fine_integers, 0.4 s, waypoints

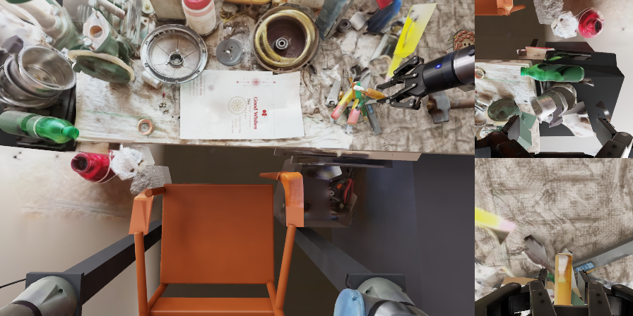R 610 -486 56, 4 30 -95, -99 14 0, 39. L 371 538 410, 46 1 -89, 1 100 2, 87. Camera 374 -61 625, 8 0 -100, 0 -100 0
61010,-48554,5600,-18965,21805,2986,3946,37095,53824,40974,221,26678,215,8746

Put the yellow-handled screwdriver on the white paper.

61013,-48244,4687,-18982,21794,3017,13,37096,53824,40976,221,26678,215,8746
